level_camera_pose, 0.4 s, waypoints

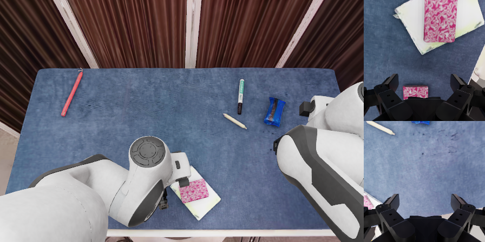R 311 682 198, 0 100 0, 98 0 -19, 85. L -63 816 140, 0 100 -4, 25 -4 -97, 84. Camera 884, 1 91 40, 100 -1 0
R578671299500600500598500481085 L484704285500600496525496403084

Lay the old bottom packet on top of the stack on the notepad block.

R578670299 L465707284500600500525500403085
